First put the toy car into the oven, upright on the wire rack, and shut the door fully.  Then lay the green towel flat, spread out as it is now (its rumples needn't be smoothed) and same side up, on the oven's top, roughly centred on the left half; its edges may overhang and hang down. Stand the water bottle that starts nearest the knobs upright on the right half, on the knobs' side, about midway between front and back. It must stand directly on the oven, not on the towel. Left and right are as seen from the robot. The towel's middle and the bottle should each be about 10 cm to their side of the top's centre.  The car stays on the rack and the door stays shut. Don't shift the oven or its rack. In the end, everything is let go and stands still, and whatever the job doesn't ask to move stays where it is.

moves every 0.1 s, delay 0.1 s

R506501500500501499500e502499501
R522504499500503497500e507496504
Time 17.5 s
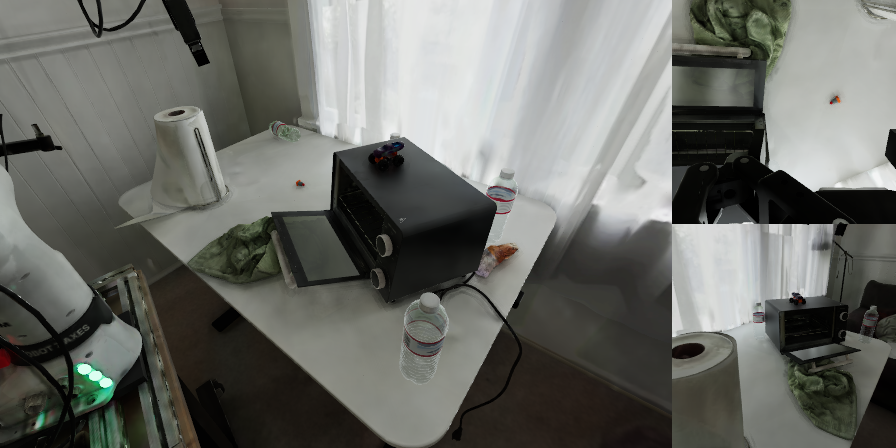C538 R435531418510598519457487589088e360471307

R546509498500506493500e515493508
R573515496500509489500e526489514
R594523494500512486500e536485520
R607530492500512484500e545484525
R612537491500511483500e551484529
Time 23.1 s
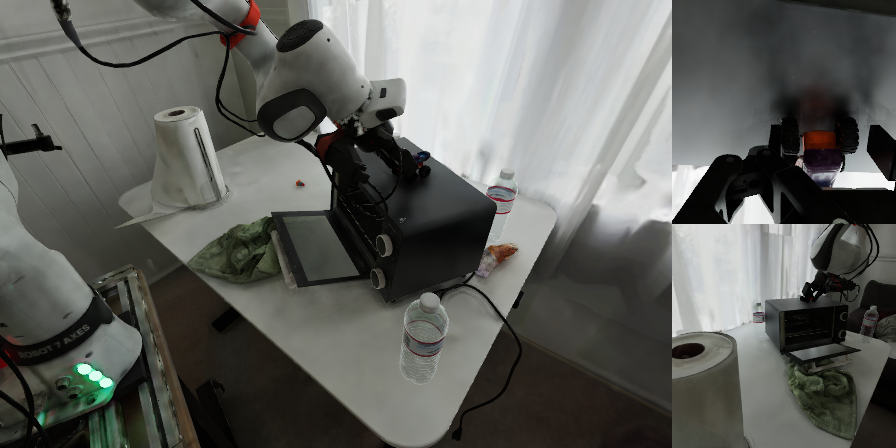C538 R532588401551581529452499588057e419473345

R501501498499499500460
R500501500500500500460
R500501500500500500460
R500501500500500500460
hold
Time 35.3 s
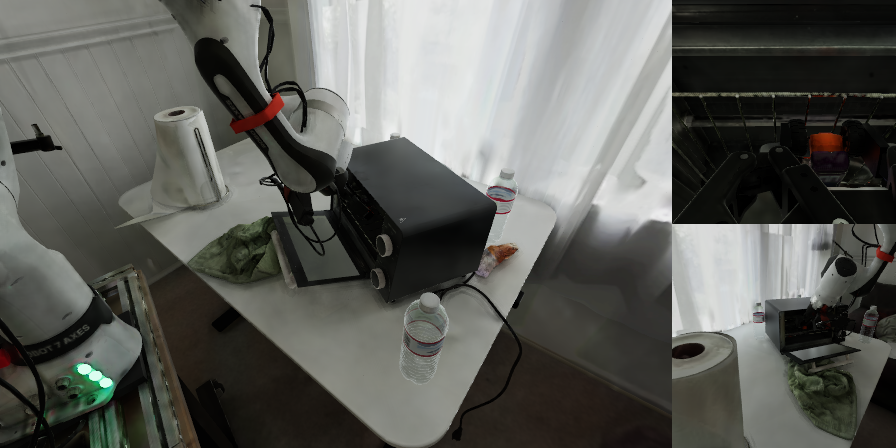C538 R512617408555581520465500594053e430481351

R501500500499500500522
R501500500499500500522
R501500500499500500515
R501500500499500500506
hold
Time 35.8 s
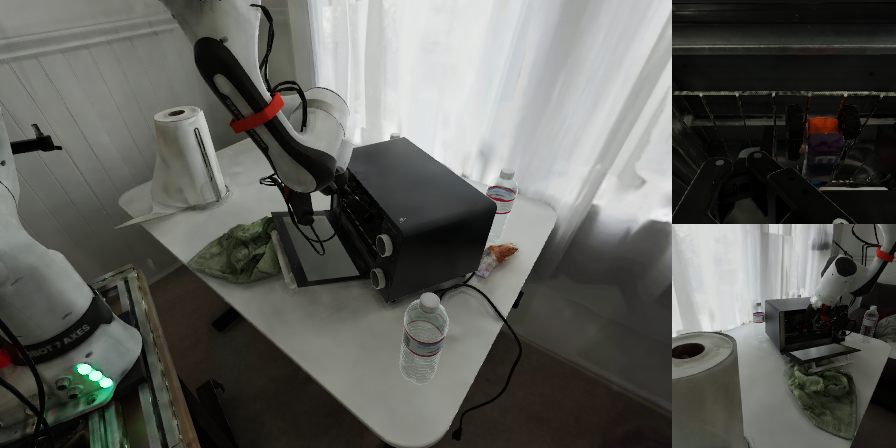C538 R512616408555581521466500594075e430481351

hold
hold
hold
hold
hold
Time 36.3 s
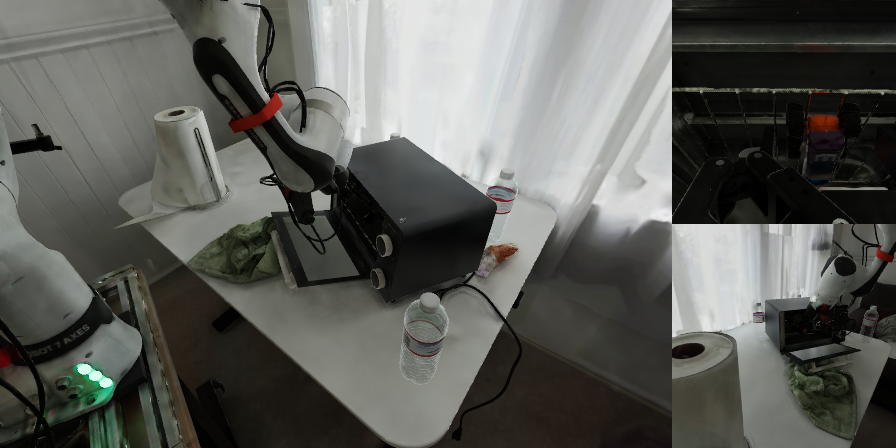C538 R513616408555581520465501594075e429481351

hold
R485492495
R472482490
R462475484500501501500
R457470479501503501500
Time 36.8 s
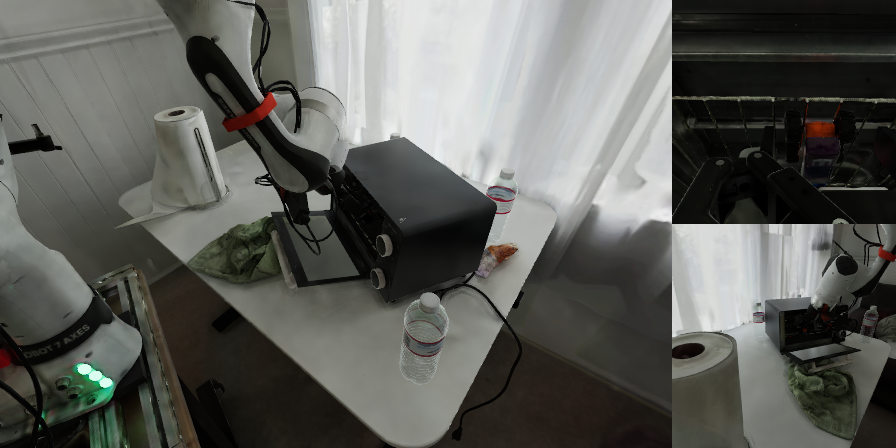C538 R507615407554582520465500594075e426478349

R465473480
R467482472500507503481
R469490465499510506481
R471497462498512507484
R470499460498513508477
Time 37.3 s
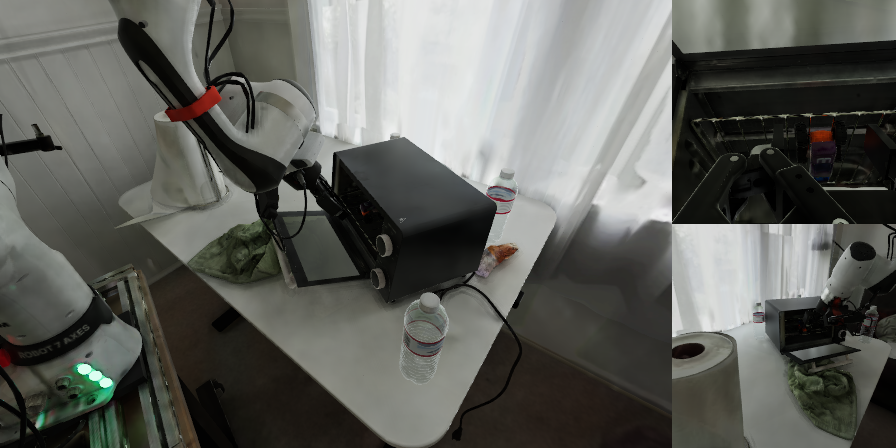C538 R495610398550585515474498597055e416471342

R469500459498514508484
R470500459498514508486
R469499458498514508479
R469499457498515509483
R471498458498514508487
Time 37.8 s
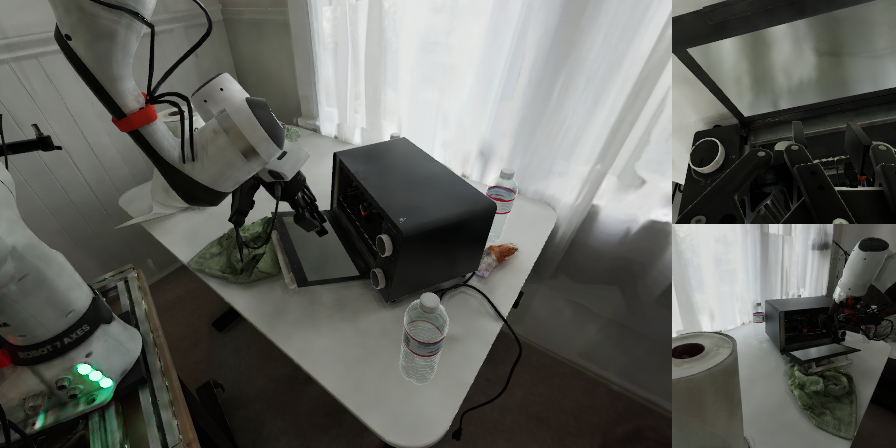C538 R485612384540591505493497600026e409468334

R471498457498514509480
R470498456499515509484
R472498457499514509487
R471498457499512506491
R471498457498509505495
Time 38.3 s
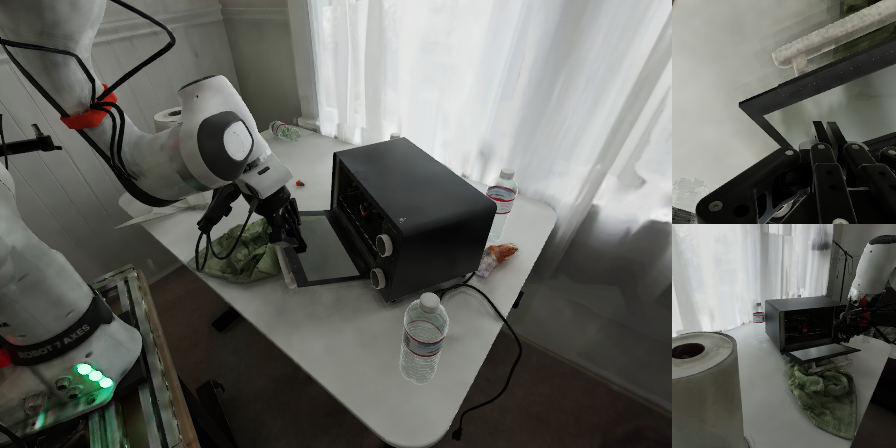C538 R474614370528596498512499599005e402465327

R477497465499506503500
R481500467499504501500
R483503468
R491515475
R499523485
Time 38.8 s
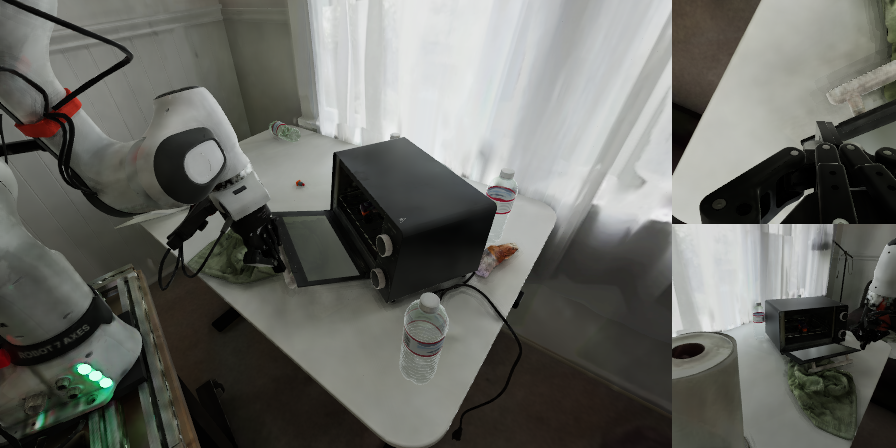C538 R465616358524597495516501599000e398465322

R505528495
R508531501
R511530504
R512527506
R512524506
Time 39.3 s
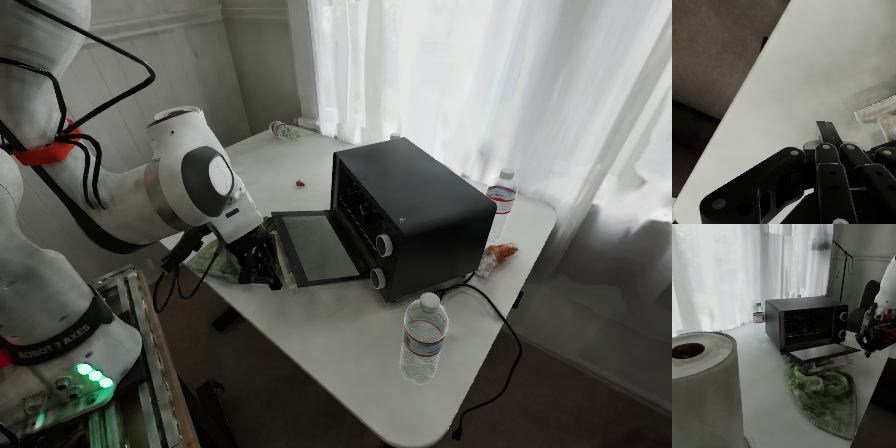C538 R464624356526597495517501599000e406466327

R511520506
R510518506
R509516506
R508515506
R507514506
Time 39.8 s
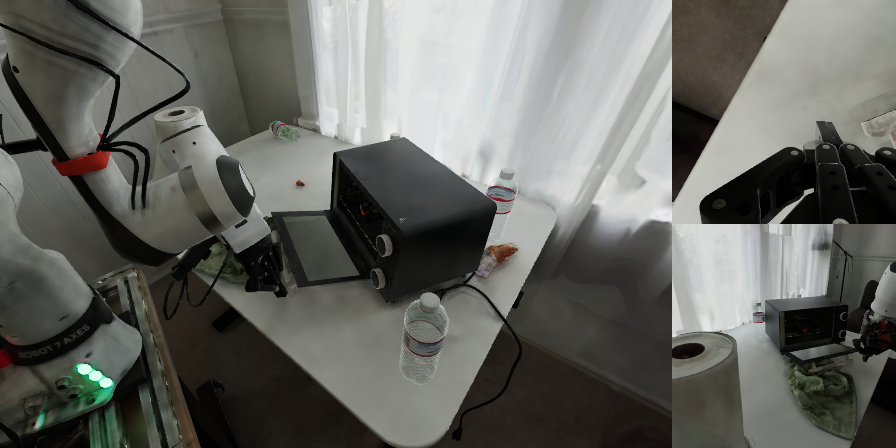C538 R465629356526596494517502599000e414469332

R507511506
R506508506
R506506506
R505505505
R505504505
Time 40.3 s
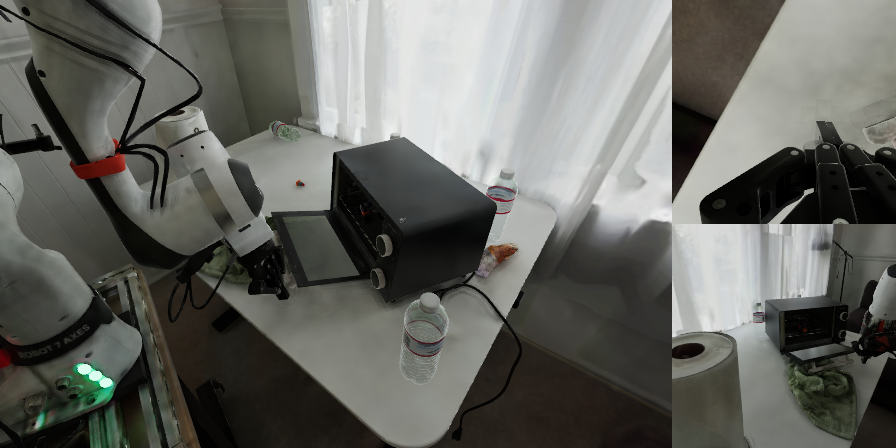C538 R466631356525596493517502599000e417470334

R505504505
R504504504
R503503502
R501502501
hold
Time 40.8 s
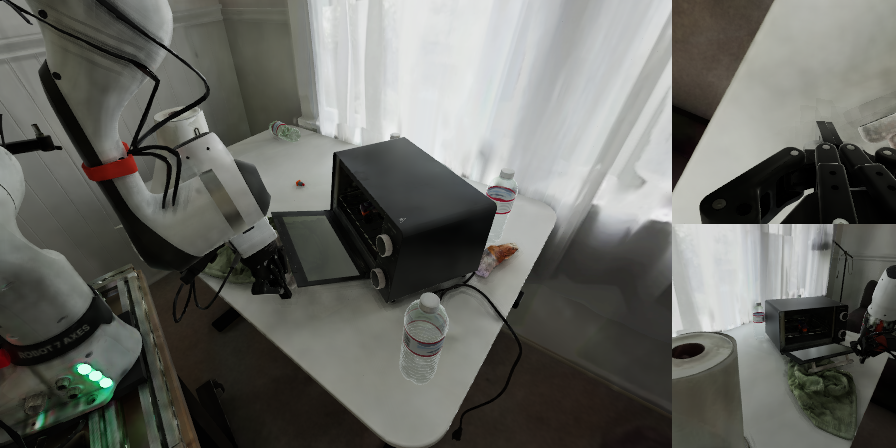C538 R467632357525597495517501599000e419471335

hold
hold
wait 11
R509498503
R518498506
R521490508
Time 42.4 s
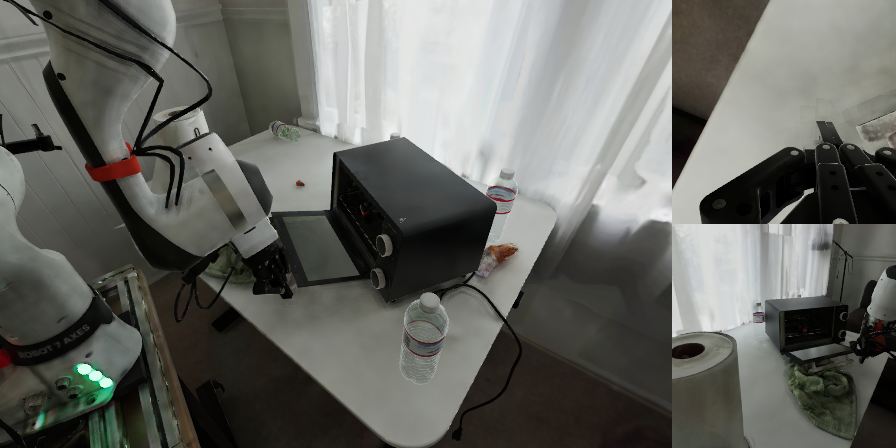C538 R468632358526597495518500598001e419471335

R521482508
R519473506
R521464506
R528453509500498497500
R534446510500497496500
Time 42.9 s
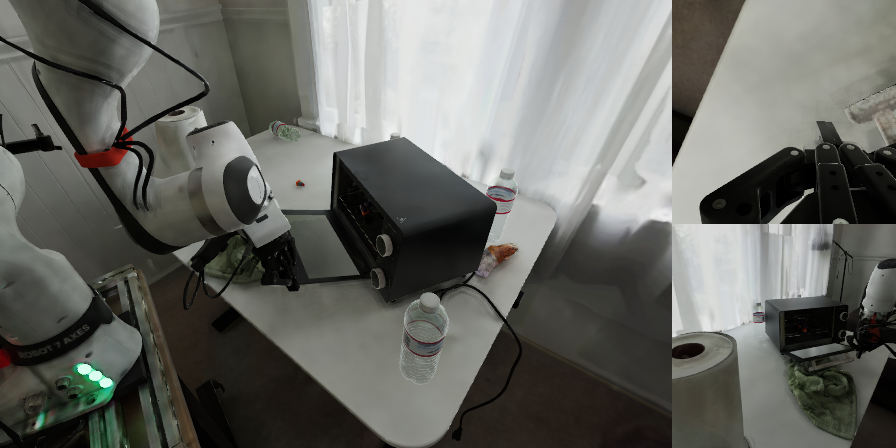C538 R472626360521598496519500598000e413469332

R542441513499495495500
R548439516499492494500
R554442518499487495500
R555448519499483496500
R553459518498481497500
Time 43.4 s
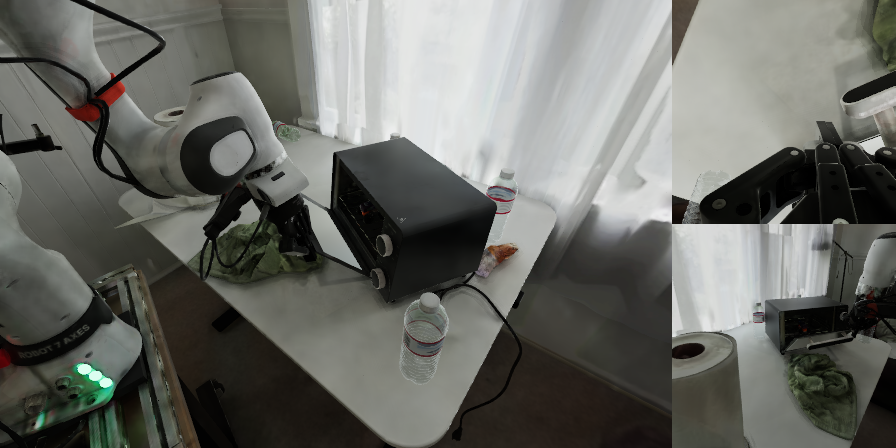C538 R486607365528596499509498600000e401465325

R550469517498479498500
R539480512497483500500
R538487512497484500500
R537492512497485501500
R534497511497487501500
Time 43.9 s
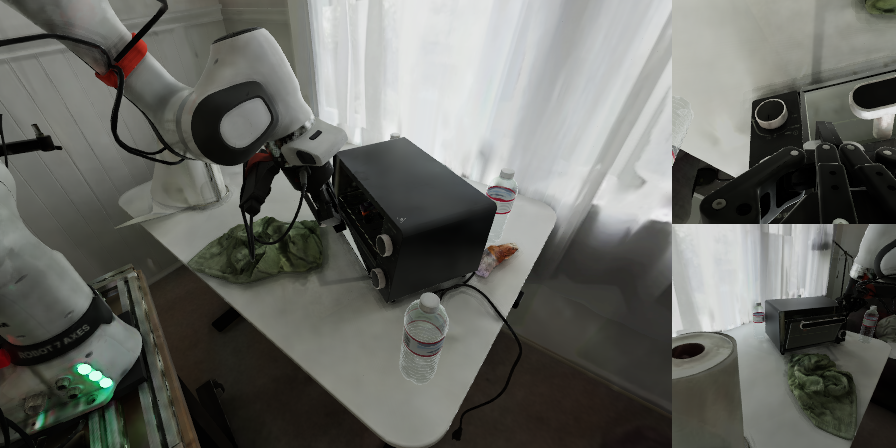C538 R499597370531595506487498599000e401465324

R533500511497489501500
R529503510497492501500
R526505509497493502500
R522506507498495502500
R519507506498496502500
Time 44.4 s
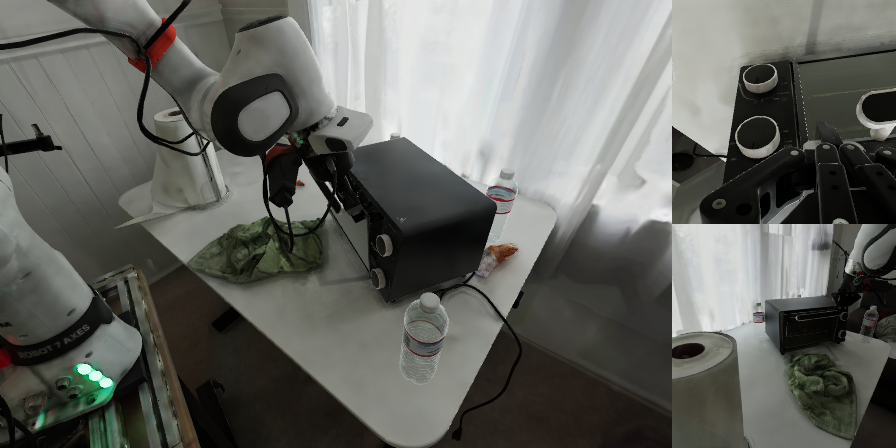C538 R508595373532594508478499597000e404466328

R517508506498497502500
R516508506498497502500
R516508506498497502500
R516508506498497502500
R514508505498497502500
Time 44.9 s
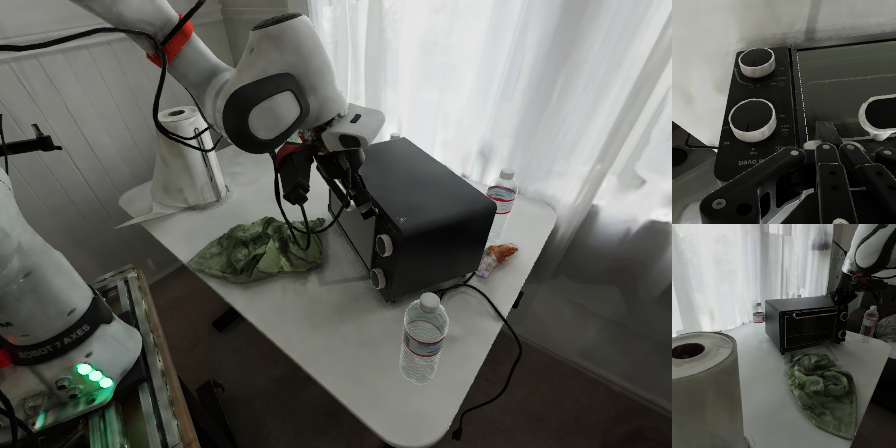C538 R511594374532594509475499597000e407466330

R511508504498498502500
R508509503498498502500
R507508503498499502500
R507508503498499502500
R507508503498499502500
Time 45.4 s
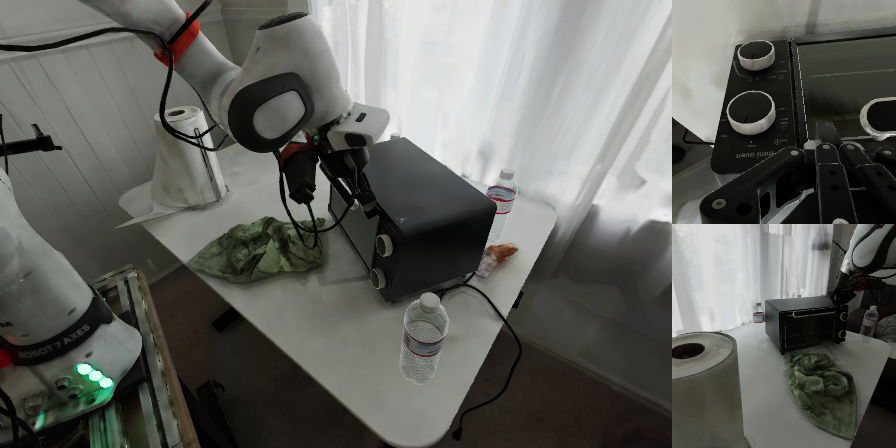C538 R513595375532594509474499597000e408467331

R507508502
R507506502
R507506502
R507504502
R508503502
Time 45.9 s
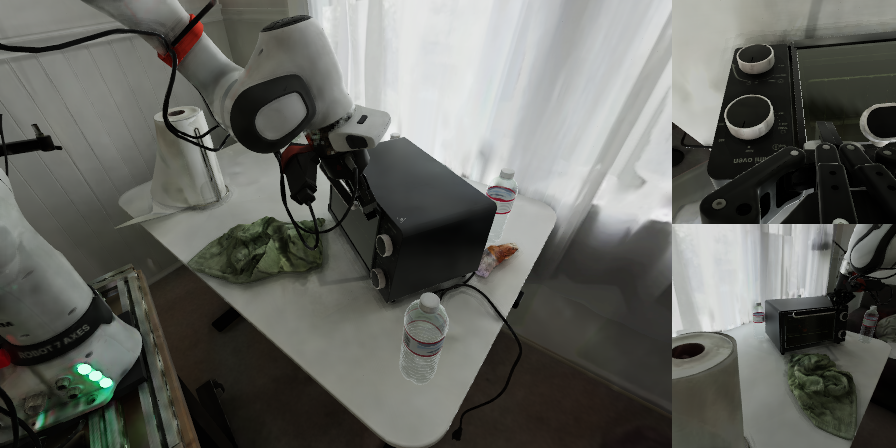C538 R512596375531595508474500597000e408467332

R508503502
R508503501
R494501496499498503500
R480500490498497505500
R466499485497496507500
R453496481497495508500
R444494479498494509500
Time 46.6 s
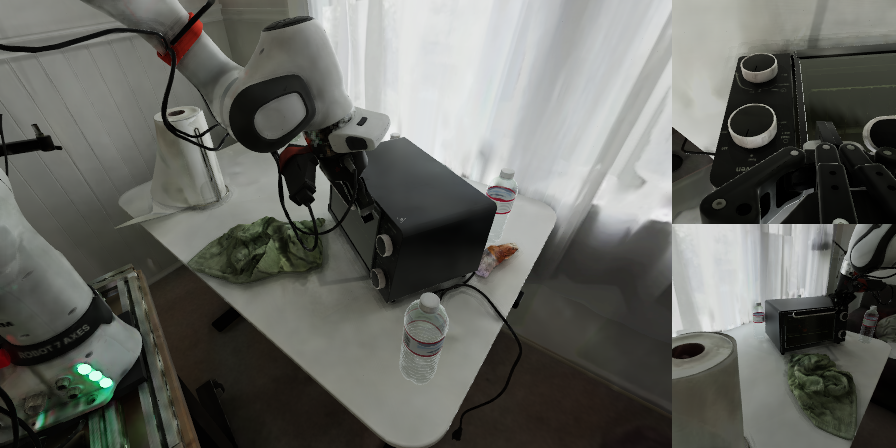C538 R508597373526596507472501596000e406466330

R441492477498494508500
R439495485498494508514
R438498494498493508500
R446501499498494506500
R450505511498494505500
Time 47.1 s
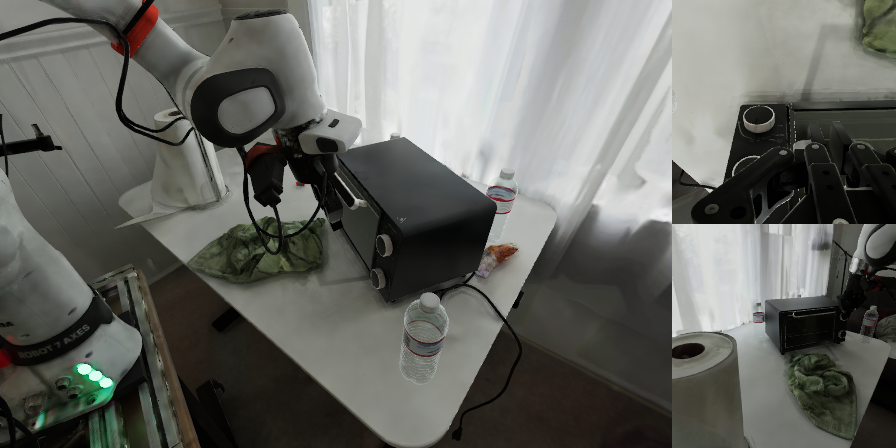C538 R492596370517598506466500594015e398465322

R453508519497494505500
R454511525497495505500
R455513528497496505500
R456514529497496505500
R457515529497497505500
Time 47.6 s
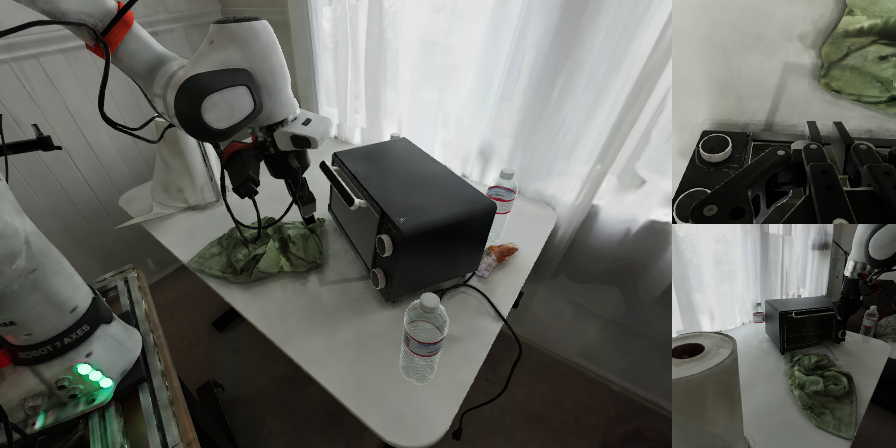C538 R478599380513599506457500590015e395464322

R458517529497498506511
R458518530496498506511
R459519529496498506509
R459519530496498506507
R461518530496498506507
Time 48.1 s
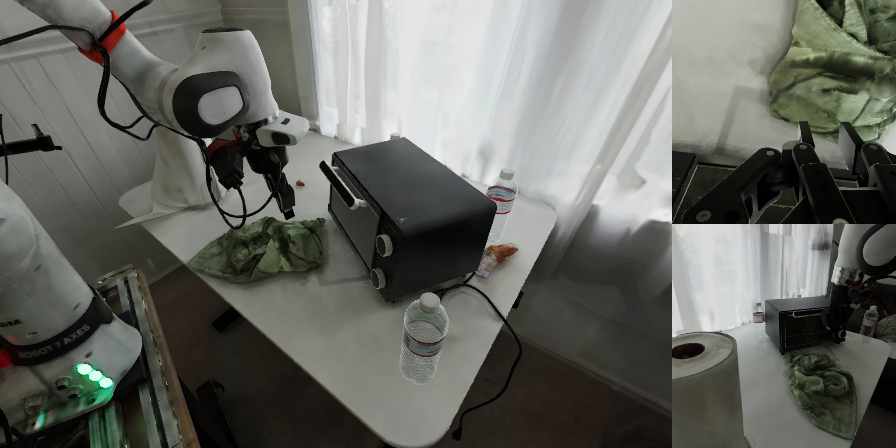C538 R465604393508600504451500587028e397464326

R465517529496499506505
R474513521497500505500
R478512517497500504507
R480510514497501504507
R481509513497501503505
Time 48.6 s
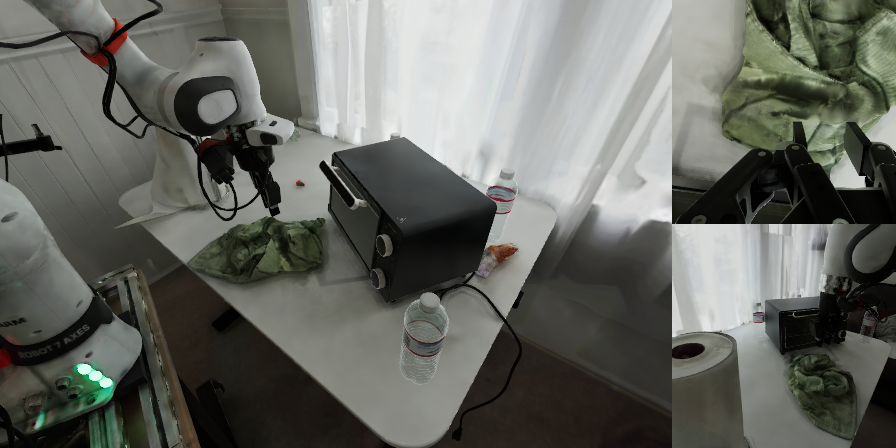C538 R456608402504600503447500585040e399465332

R481509512497501503500
R483508510497501503500
R485507508497502503500
R487506506497502503500
R487506505497502503500
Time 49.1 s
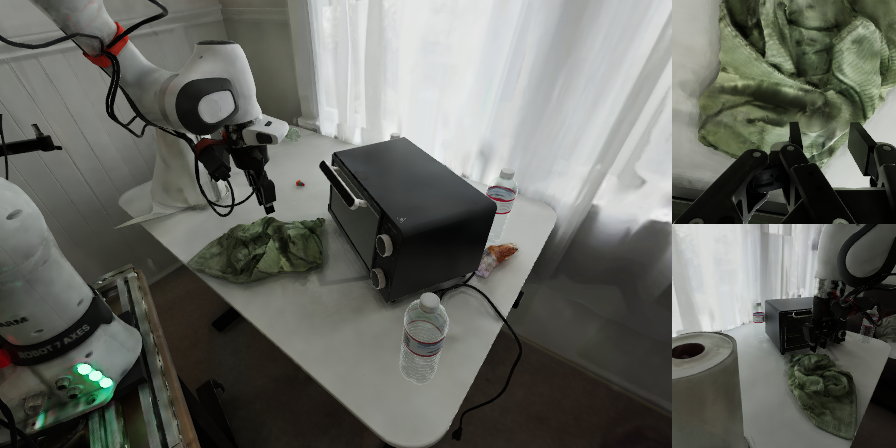C538 R452610407503600502446500584040e399466336

R487506504497502503500
R487506504497502503500
R489505502498502503500
R491504500498503503500
R492503499498503502500
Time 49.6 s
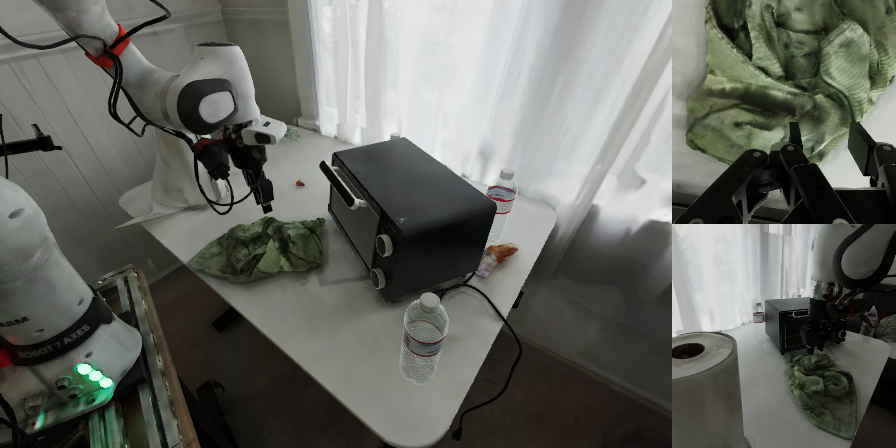C538 R450611409502600502445500584040e400466338

R493502498498502502500
R493502498498502502500
R493502497498502502500
R494502498498502502500
R496502499
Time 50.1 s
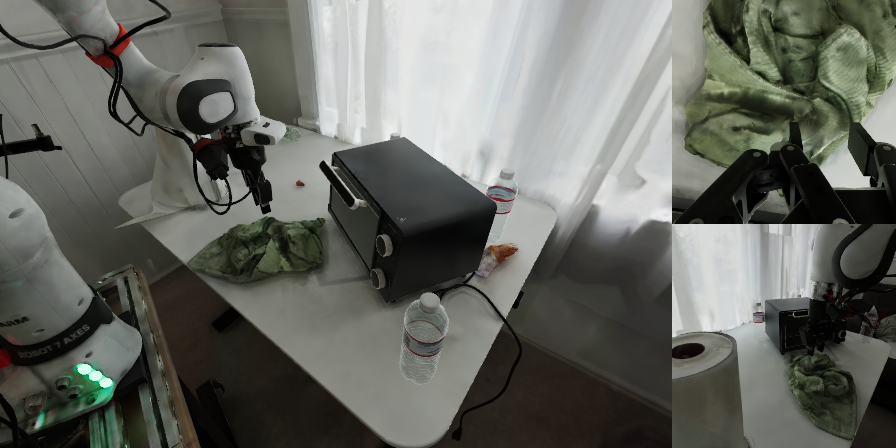C538 R449611408501600501446500584040e400466338

R498501499
hold
hold
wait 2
R502515500
R503530500500499500500
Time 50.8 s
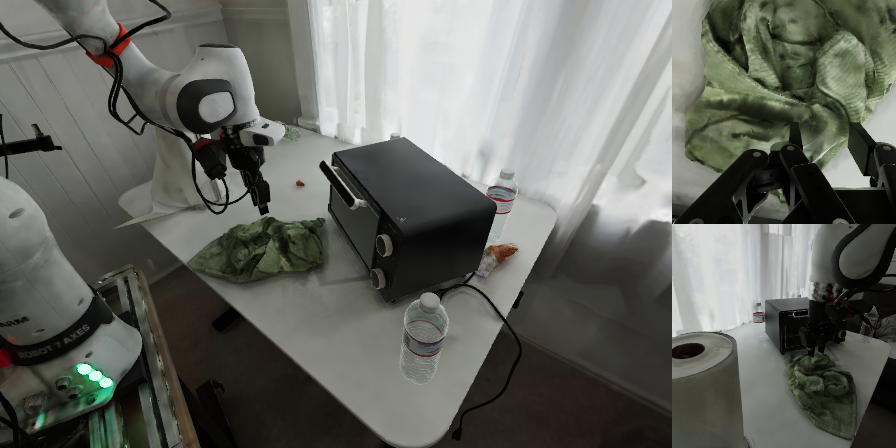C538 R448612408500600500447500585040e401467340

R504539501
R506547503501497499500
R507547504501496499500
R507543504501495499500
R508536504502496499500
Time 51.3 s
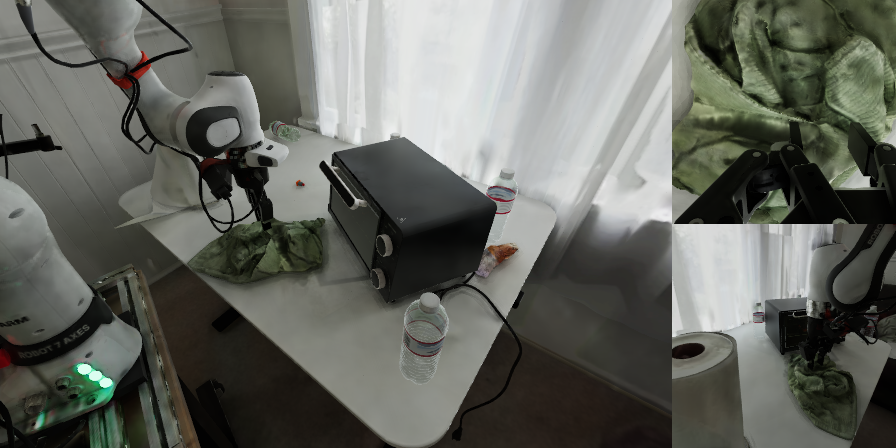C538 R448626408499600498447501585040e406471350

R508529504502496499500
R508523503502496498500
R507518503502497498500
R506515502502497498500
R505512502502497499500
